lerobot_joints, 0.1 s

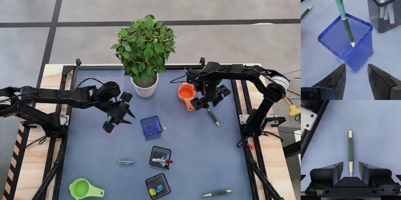R joints -36 101 60 -69 -6 28, 111 -276 53, -28 -22 -94, -43 90 -8, 34. L joints 15 78 40 -8 26 44, 24 106 126, -25 -73 -64, -82 51 -26, 25. Camera -295 29 1035, 41 -1 -91, -1 -100 1
{"right_j1.pos": -36.3, "right_j2.pos": 100.8, "right_j3.pos": 60.2, "right_j4.pos": -68.8, "right_j5.pos": -5.6, "right_j6.pos": 28.0, "right_grip.pos": 43, "left_j1.pos": 15.4, "left_j2.pos": 78.0, "left_j3.pos": 39.6, "left_j4.pos": -8.4, "left_j5.pos": 25.6, "left_j6.pos": 43.7, "left_grip.pos": 31}

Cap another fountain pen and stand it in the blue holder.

{"right_j1.pos": -36.3, "right_j2.pos": 100.8, "right_j3.pos": 60.2, "right_j4.pos": -68.8, "right_j5.pos": -5.6, "right_j6.pos": 28.0, "right_grip.pos": 43, "left_j1.pos": 15.2, "left_j2.pos": 76.3, "left_j3.pos": 43.6, "left_j4.pos": -29.9, "left_j5.pos": 14.9, "left_j6.pos": 58.2, "left_grip.pos": 38}
